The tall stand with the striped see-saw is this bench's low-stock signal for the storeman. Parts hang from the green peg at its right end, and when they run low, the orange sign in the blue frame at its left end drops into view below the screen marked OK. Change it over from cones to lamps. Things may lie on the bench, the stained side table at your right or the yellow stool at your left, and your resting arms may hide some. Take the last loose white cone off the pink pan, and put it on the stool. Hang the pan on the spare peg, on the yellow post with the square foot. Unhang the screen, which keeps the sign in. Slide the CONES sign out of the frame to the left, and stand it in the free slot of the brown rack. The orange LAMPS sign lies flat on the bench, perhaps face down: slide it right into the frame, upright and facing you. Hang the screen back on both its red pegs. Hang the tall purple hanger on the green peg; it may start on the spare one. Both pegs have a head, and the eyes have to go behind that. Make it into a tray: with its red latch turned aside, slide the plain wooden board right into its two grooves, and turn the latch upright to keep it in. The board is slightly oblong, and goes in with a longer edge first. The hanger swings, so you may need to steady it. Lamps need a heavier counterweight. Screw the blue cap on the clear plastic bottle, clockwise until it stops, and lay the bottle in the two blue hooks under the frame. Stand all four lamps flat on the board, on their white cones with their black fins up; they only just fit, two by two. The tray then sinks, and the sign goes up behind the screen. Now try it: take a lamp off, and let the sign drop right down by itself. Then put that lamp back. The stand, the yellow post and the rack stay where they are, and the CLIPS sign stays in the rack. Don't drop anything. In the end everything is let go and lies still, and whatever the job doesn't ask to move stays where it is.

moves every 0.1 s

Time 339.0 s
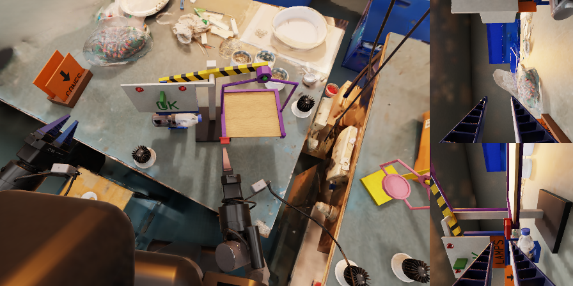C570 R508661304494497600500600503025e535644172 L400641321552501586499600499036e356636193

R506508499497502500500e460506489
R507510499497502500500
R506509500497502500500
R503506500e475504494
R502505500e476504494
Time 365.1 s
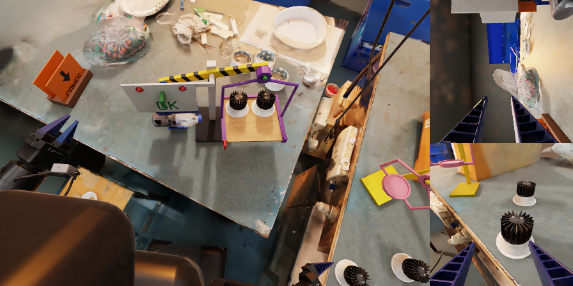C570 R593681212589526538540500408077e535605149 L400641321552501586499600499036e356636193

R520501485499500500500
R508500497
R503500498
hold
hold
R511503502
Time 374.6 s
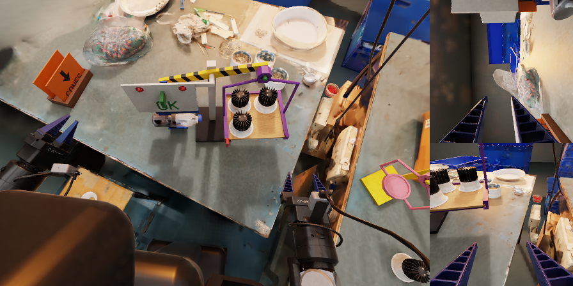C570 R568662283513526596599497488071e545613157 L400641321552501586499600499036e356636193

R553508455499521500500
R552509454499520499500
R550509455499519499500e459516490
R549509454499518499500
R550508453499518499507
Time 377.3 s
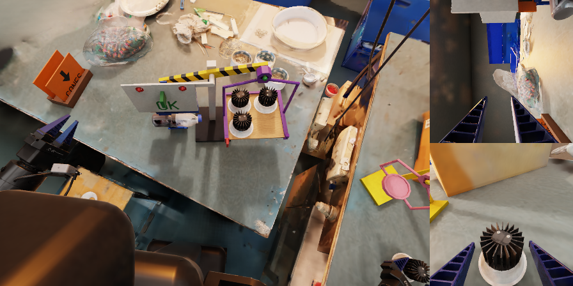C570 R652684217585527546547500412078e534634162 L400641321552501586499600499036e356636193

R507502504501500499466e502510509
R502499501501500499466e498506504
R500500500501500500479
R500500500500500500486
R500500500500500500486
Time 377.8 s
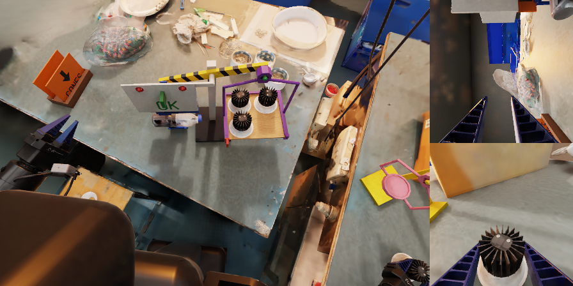C570 R653684217585526546548500412059e535635163 L400641321552501586499600499036e356636193

R500500500500500500486
R500484501
R500468500
R500475501
R498494501
R499501501
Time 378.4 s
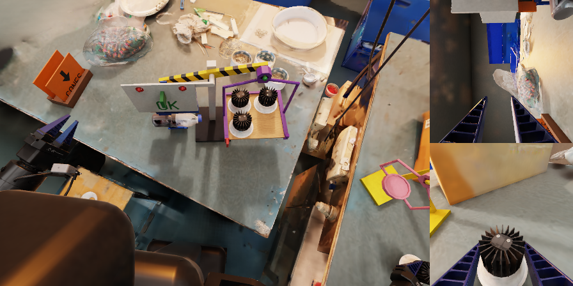C570 R653676217585526546548500412059e538627158 L400641321552501586499600499036e356636193

Re503495499
Re503495499
hold
hold
hold
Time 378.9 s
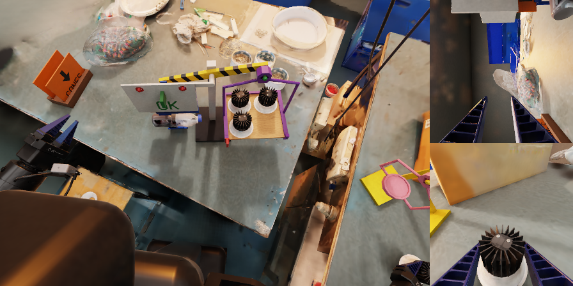C570 R653676217585526546547500412059e539626158 L400641321552501586499600499036e356636193

hold
hold
hold
hold
hold
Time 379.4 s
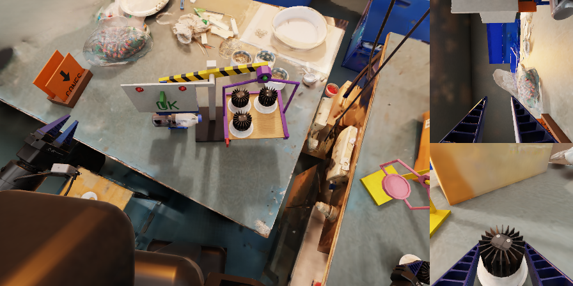C570 R653676217585526546548500412059e539625158 L400641321552501586499600499036e356636193

R483494522500495500490
R466488543500490500490
R456486554500486500490
R455487551500486500490
R455486550500486501490
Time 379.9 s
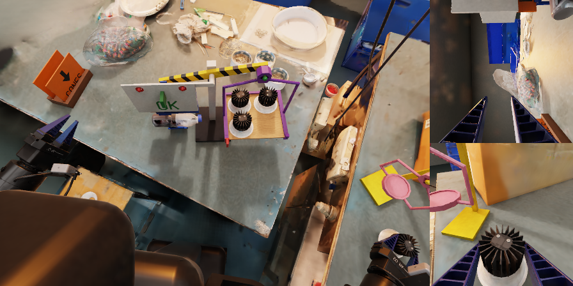C570 R635670238575525561563500422059e541617155 L400641321552501586499600499036e356636193

R455485550500485501490
R455484550500485500490
R455483549500485500490
R455482549500484500490
R456481548500484500490
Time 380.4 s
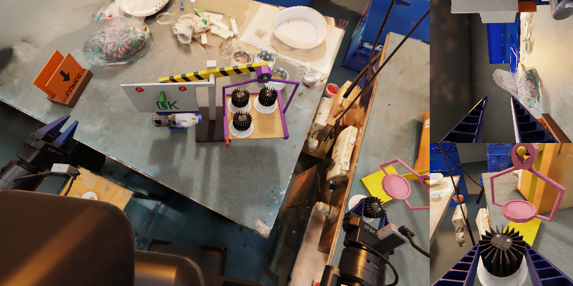C570 R613661264556526579582500442059e548607156 L400641321552501586499600499036e356636193

R456480547500484500490
R455479547500483500490
R454477546500483500490
R453477545500482500490
R452477543500482499490e521487520
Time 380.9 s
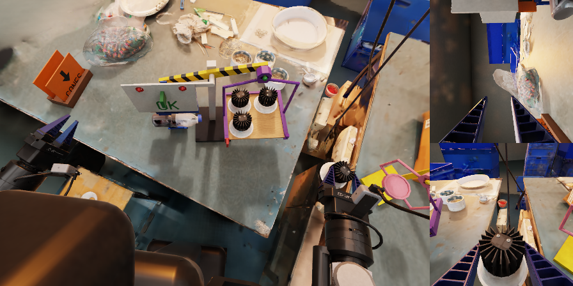C570 R589651287529527592595500470059e560597165 L400641321552501586499600499036e356636193

R452477542500482499490e521488522
R449475542502482500490
R449475541502482500490
R446482538502481500490
R443486536502481499490
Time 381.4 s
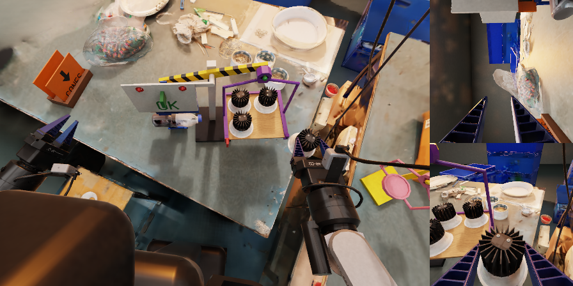C570 R563641307498525597600499502059e570591179 L400641321552501586499600499036e356636193

R443504528498482498490
R443519522495482497490
R463519512495488498490
R484512506497494498490
R496506502
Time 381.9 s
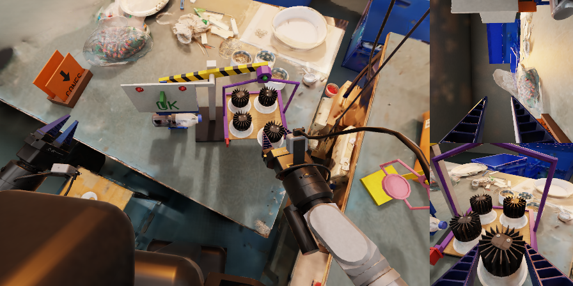C570 R543647314478531592597497524059e577589194 L400641321552501586499600499036e356636193

hold
R501499501
R501498501
R501499501
hold
hold
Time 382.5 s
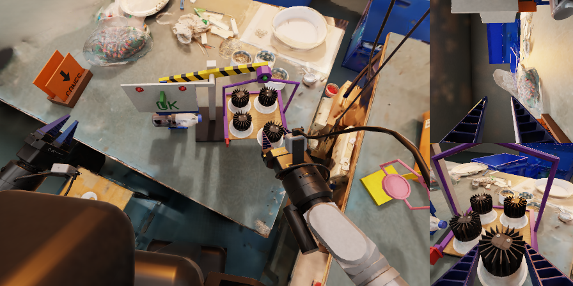C570 R543647315478531592597497524059e577589196 L400641321552501586499600499036e356636193

hold
R501504512
R502508522499500499490
R502506519
R502506515
R502507514
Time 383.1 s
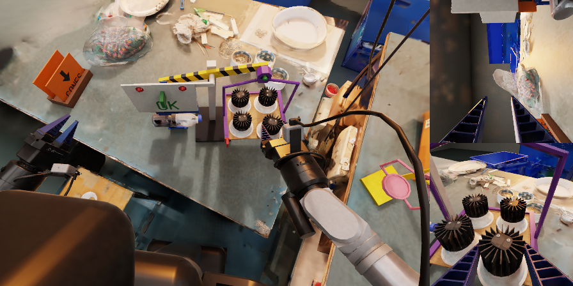C570 R544650323479532592597496524059e579589204 L400641321552501586499600499036e356636193

R501504512
R501503509
R501503508
R501504508
R500503506
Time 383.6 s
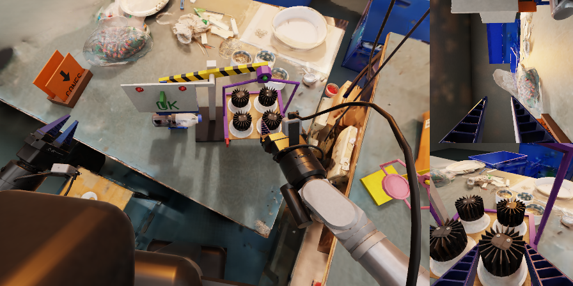C570 R545652327479532592597496524059e580592209 L400641321552501586499600499036e356636193

R500503504
R500504502
R500504501
R500503501
R499503501
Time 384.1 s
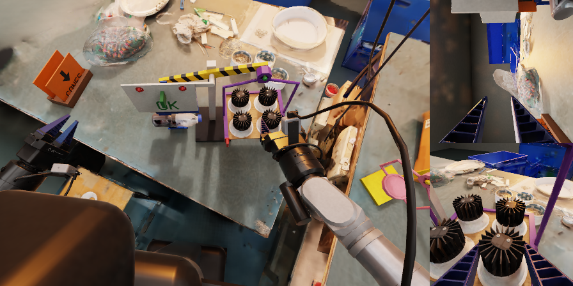C570 R545653328479532592597496524059e580594209 L400641321552501586499600499036e356636193

R498503501
R499502500500500501514
R500501500500500501514
R500501500500500501511
hold
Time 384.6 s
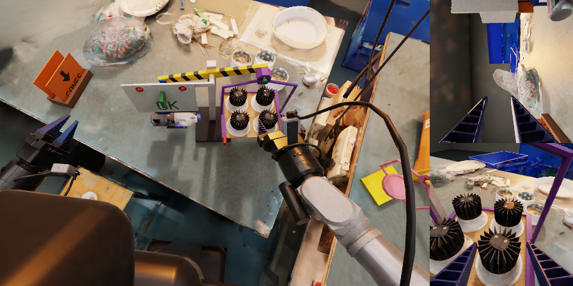C570 R544654329478532592597496524071e580595210 L400641321552501586499600499036e356636193

hold
hold
hold
hold
hold
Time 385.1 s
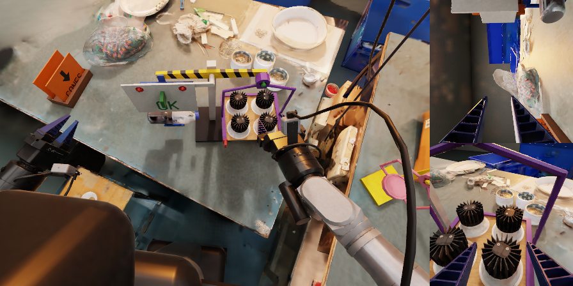C570 R544654328478532592597497524072e580595209 L400641321552501586499600499036e356636193

hold
hold
hold
hold
hold
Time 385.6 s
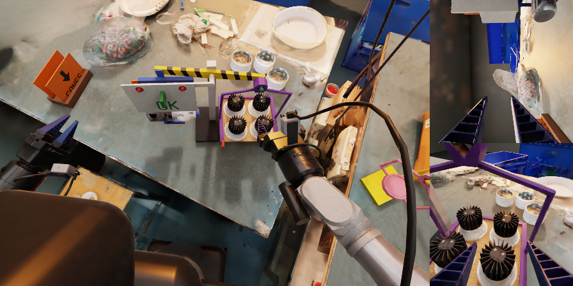C570 R544654328478532592597497524072e580595209 L400641321552501586499600499036e356636193

hold
hold
hold
hold
hold
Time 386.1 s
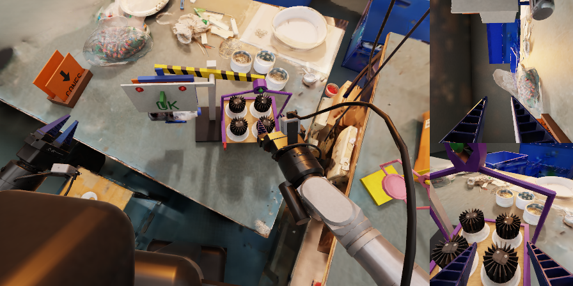C570 R544654328478532592597497524072e580595209 L400641321552501586499600499036e356636193

hold
hold
hold
hold
hold
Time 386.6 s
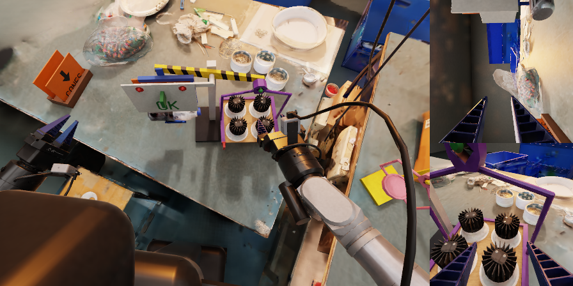C570 R544654328478532592597497524072e579596209 L400641321552501586499600499036e356636193

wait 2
R499508501501500501500
R498516502502500502500
R497520503502499502500
R497519504503499502500
R499522503
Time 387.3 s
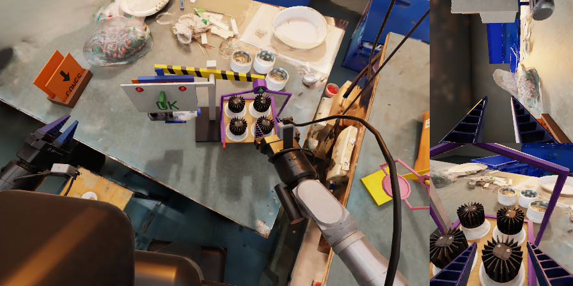C570 R543662330476528593597499525072e578609207 L400641321552501586499600499036e356636193

R500526501
R501516500500500500472
R500505500500500500472
R500499501500500499484
R500499501500500500486
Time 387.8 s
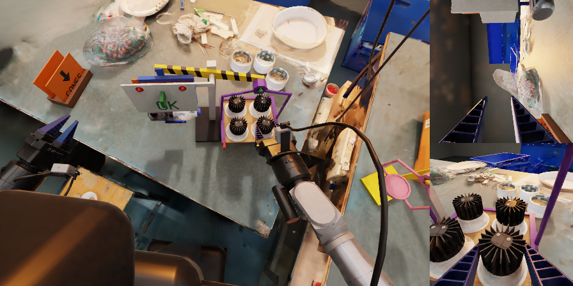C570 R543668330476528593597499525059e576616206 L400641321552501586499600499036e356636193

R499499500500500500486
R500499500500500500486
hold
hold
R500482498
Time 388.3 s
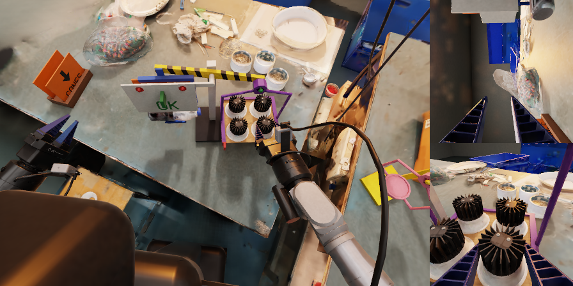C570 R543667329476528593597499525059e576614206 L400641321552501586499600499036e356636193

R500464497
R500461488500500498490
R500472476
R501482471498500498490
R502485475
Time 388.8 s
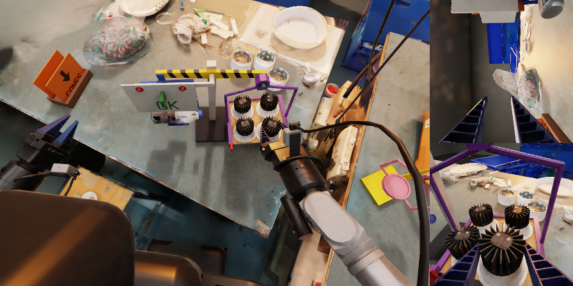C570 R544653320477530593597497524059e578597200 L400641321552501586499600499036e356636193

R501488480
R501494488499500499490
R501495491
R501493490e496495488
R501494490
